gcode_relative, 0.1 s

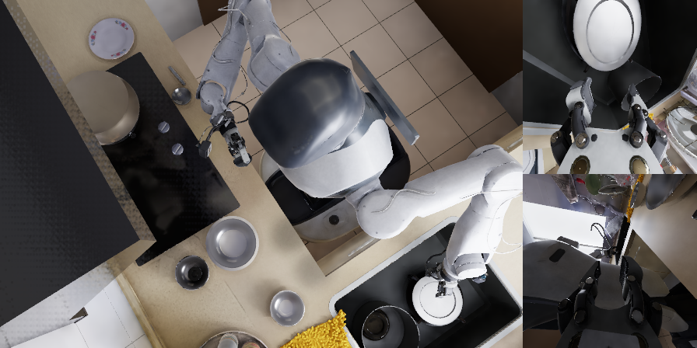R 188 -107 353, 9 100 0, 18 -2 -98, 34. L -141 580 199, 21 34 -92, 47 79 40, 59. Camera 299 158 1574, -11 -16 -98, -84 54 0

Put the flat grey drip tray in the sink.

T1 G91 G1 X0.0 Y0.0 Z0.0 A0.0 B0.0 C0.0 S34.9
T2 G91 G1 X0.2 Y0.2 Z5.6 A0.0 B0.0 C0.0 S60.2
